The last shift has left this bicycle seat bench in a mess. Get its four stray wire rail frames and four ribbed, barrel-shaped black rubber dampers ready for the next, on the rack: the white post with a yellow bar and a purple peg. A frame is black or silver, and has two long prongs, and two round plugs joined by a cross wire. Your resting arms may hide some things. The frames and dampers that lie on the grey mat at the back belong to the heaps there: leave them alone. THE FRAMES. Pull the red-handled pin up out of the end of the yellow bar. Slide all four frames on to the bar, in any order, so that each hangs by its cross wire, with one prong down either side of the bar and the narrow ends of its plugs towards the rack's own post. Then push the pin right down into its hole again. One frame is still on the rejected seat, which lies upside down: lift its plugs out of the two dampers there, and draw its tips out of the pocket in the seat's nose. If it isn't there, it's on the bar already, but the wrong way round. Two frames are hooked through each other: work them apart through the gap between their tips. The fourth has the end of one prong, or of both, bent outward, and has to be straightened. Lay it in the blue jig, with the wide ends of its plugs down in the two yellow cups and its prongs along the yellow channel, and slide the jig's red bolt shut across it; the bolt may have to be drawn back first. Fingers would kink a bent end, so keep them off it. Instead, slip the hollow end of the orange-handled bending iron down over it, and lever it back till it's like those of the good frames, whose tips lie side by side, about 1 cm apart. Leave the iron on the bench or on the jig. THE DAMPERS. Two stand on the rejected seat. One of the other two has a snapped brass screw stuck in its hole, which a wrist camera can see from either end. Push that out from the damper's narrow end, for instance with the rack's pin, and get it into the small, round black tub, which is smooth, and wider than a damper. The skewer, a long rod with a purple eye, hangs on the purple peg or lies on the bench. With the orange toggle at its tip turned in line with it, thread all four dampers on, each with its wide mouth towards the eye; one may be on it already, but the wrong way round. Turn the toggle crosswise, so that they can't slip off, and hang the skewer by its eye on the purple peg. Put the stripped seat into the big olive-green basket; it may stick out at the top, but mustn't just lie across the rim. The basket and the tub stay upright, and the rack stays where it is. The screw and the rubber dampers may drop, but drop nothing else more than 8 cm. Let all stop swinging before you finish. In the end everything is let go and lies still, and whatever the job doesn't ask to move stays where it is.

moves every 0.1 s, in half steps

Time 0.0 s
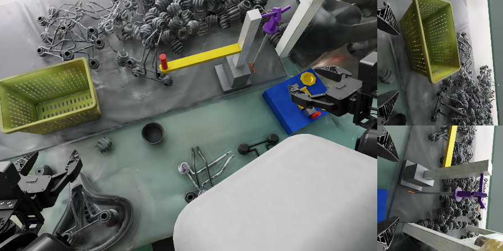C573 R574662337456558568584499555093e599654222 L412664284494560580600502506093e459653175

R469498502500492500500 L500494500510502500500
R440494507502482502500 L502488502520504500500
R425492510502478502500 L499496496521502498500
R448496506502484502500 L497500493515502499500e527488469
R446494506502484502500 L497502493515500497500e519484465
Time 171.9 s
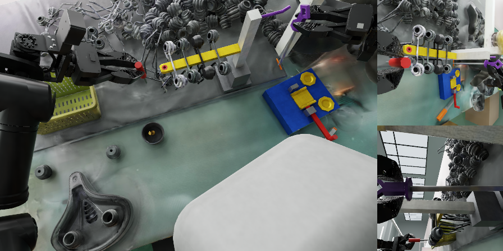C573 R570643369408525530470507405024e644596271 L469646333575561525532499405018e415623235

R511500474 L530478532
R504502489 L534484535e528494542
L533492539499500504490e534494545
L540488536
L531490530
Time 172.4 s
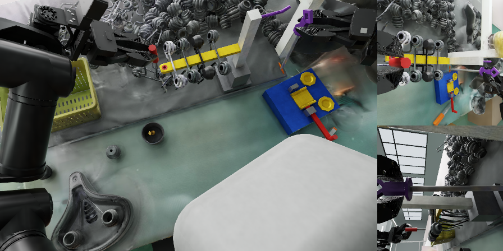C573 R571644366408526530470506405024e645593269 L478643343574563524531500405018e421621246

L522494525498502502490
L513496515
L507506507
L504516503
L504518503
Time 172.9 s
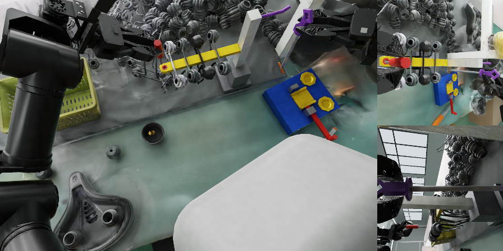C573 R571644366408525530470506405024e645593269 L480644346573564523530499405018e424620250

L504516503
L504514503
L504514501
L502514500
L502514500
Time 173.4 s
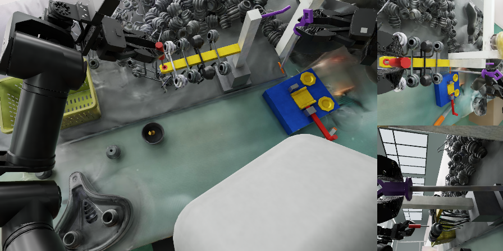C573 R571644366408525530470506405024e645593269 L481647346574564523530499405018e425621249

L502510500
L502506500
hold
hold
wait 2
L504506499
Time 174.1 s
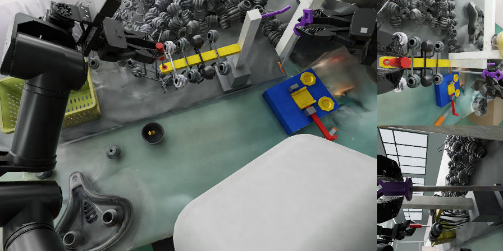C573 R571644366408525530470506405024e645593269 L481648347574564523530499405018e425621249

L506508499
L507510497502500500490
L504510499
L500510498
L498510500
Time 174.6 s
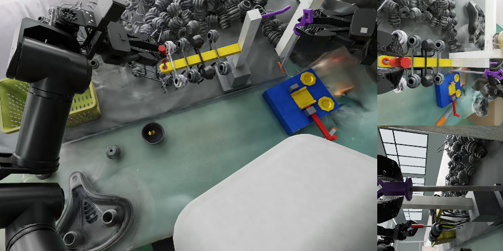C573 R571644366408525530470506405024e645593269 L482650346573564523530500405018e426623249

L498508500
L498510500
L498514500
L496518499
L496518499
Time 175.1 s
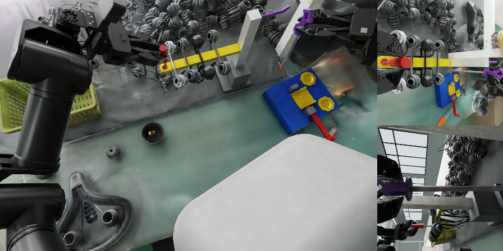C573 R571644366408525530470506405024e645593269 L483650347574563524529501404018e426623248

L494522499
L500500500500500500490
L500500500
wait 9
L494492499498500498490
L488482498499500496490
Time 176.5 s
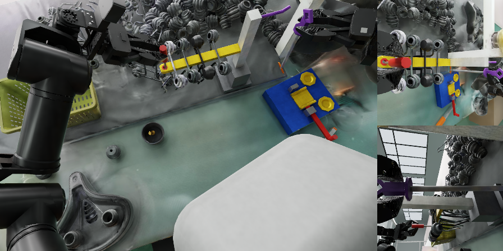C573 R571644366408525530470506405024e645593269 L482650346574563523529501404018e426623249

L490484498
L496486501
L502490500
L502490500
L502490500
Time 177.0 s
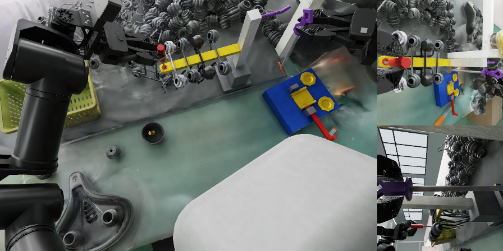C573 R571644366408525530470506405024e645593269 L481649346575562523529500404018e425623248

L500492500
L500496500
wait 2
L500502500
L502504500502500498490
L500510500
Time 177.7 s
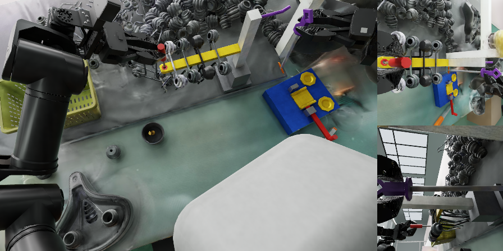C573 R571644366408525530470506405024e645593269 L482649346575561524529501404018e425623248

L500514500
L500514500
L500510500
L500512500
L500514500
